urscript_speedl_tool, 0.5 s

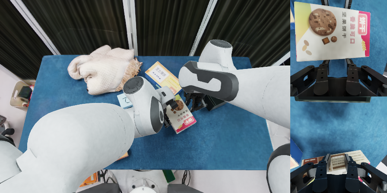R 204 782 260, -12 93 -34, 45 -25 -86, 30. L 94 789 200, 40 91 -9, 43 -27 -86, 30. Camera 874, 0 93 37, 100 0 0

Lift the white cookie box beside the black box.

speedl(in_tool([0.014, 0.024, -0.078, -0.01, 0.00, -0.01]), a=5) # right
rq_move(165) # right
speedl(in_tool([0.060, 0.024, -0.059, 0.00, 0.00, 0.00]), a=5) # left
rq_move(165) # left
